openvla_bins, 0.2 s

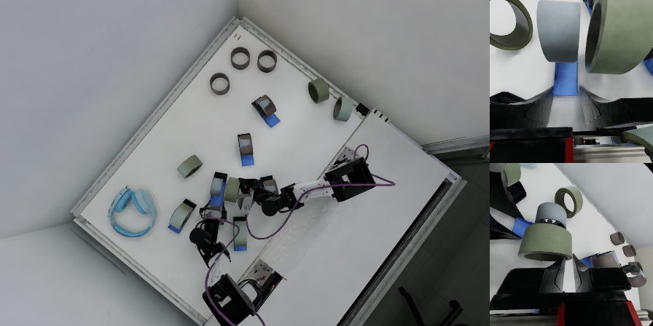R -20 77 1086, -90 -32 31, 16 -89 -44, 14. L -121 170 1151, 11 -88 47, 99 12 0, 54. Camera 1184, 1 -7 -100

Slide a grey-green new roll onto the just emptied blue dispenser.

125 127 126 128 127 125 0 128 128 128 128 128 128 82
